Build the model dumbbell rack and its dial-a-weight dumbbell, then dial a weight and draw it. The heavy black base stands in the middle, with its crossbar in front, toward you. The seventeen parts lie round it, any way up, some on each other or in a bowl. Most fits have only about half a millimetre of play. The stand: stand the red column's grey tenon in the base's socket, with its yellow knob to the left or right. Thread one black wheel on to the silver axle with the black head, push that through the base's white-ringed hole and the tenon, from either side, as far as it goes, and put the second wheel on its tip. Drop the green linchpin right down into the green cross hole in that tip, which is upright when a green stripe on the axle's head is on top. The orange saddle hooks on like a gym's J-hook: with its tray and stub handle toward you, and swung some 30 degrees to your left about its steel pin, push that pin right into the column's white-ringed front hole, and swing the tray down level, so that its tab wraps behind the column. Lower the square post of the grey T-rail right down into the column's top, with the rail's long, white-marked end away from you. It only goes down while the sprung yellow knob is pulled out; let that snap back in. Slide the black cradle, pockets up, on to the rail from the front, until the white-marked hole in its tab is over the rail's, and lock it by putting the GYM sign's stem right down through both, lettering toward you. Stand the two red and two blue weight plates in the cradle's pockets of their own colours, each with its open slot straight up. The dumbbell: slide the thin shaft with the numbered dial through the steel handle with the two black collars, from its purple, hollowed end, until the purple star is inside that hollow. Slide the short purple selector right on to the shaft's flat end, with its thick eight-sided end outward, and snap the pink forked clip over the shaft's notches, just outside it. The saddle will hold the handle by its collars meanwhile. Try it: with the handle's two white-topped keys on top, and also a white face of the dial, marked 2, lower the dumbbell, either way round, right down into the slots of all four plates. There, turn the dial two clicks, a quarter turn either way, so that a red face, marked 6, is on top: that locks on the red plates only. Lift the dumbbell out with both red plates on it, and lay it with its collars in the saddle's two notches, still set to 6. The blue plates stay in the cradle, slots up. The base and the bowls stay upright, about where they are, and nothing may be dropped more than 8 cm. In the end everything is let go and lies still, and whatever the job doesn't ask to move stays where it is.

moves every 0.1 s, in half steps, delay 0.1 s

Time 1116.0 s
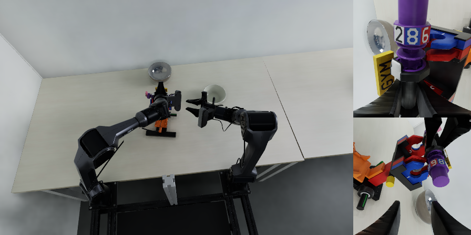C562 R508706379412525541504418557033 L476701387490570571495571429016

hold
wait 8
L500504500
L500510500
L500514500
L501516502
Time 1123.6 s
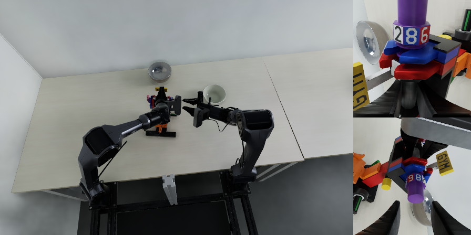C562 R504707380413524544504416554033 L476710387490570571494570429016

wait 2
R487502505
R477506512
R473506518
R475504519
R482502518
R488502513
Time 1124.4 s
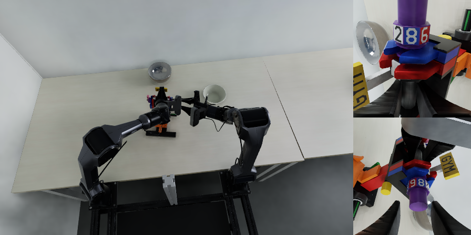C562 R500709382413524543503416554033 L476710387490570571494570429016

R489500511
R489500511
R486500512
R486502514
R489500511
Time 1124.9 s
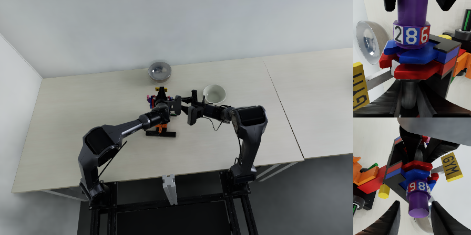C562 R497710384413525543503416555033 L476710387490570571494570429016

R495498509
R498498505
R500498504
R500496504
R500496504
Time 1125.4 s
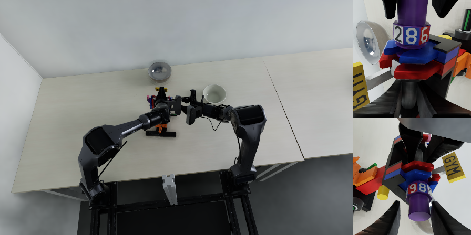C562 R496710385413525543503416555033 L476710387490570571494570429016

R500496504
hold
hold
hold
hold
R499500498500500500479
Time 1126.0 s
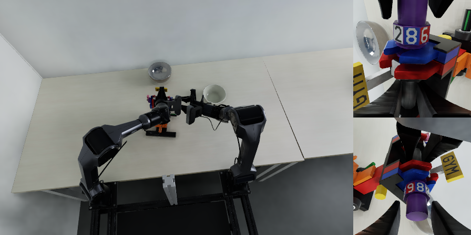C562 R496710385413524544504416554033 L476710387490570571494570429016

R500500500500500500479
R500500500500500500489
R500500500500500500491
R500500500500500500491
R500500500500500500491
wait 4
R502500499487500501490
R502500499473502502490
